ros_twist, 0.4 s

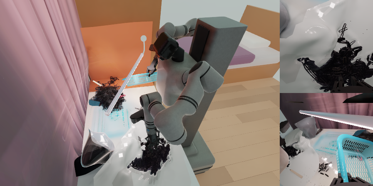R 75 -277 204, 59 50 -64, 45 -86 -25, 15. L 180 265 91, -7 21 -98, -91 -42 -2, 25. Camera 330 615 840, -15 -73 -67, -98 20 0

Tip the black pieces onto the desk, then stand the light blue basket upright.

right_twist: {linear: {x: -0.025, y: -0.021, z: -0.060}, angular: {x: -0.45, y: -0.16, z: 0.53}}
right_gripper: {position: 0.000}
left_twist: {linear: {x: 0.000, y: 0.000, z: 0.000}, angular: {x: 0.00, y: 0.00, z: 0.00}}
left_gripper: {position: 0.025}
